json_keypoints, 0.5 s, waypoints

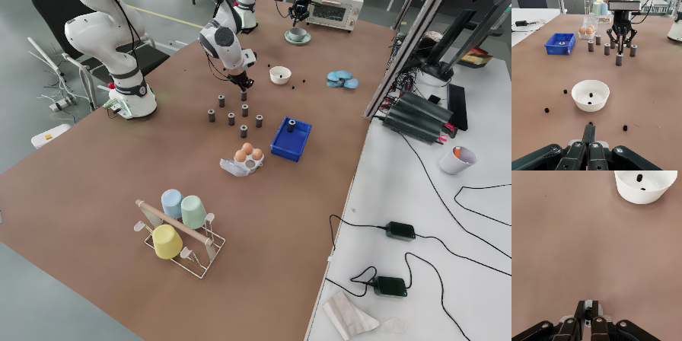R 371 -203 71, -2 49 -87, 100 5 0, 11. L 420 308 200, 8 -86 -50, -100 -9 0, 0. Camera 832 -1083 769, -21 54 -82, 89 45 6
{"right": {"points": [373.4, -262.0, 175.3, 355.3, -203.4, 71.0, 386.6, -202.0, 71.1]}, "left": {"points": [411.1, 411.2, 260.4, 410.4, 306.9, 200.1, 430.5, 308.8, 200.1]}}

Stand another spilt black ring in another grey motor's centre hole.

{"right": {"points": [374.7, -261.1, 172.9, 361.8, -201.7, 69.0, 382.1, -200.7, 69.0]}, "left": {"points": [411.1, 411.3, 260.2, 410.3, 307.0, 200.0, 430.7, 308.9, 199.9]}}
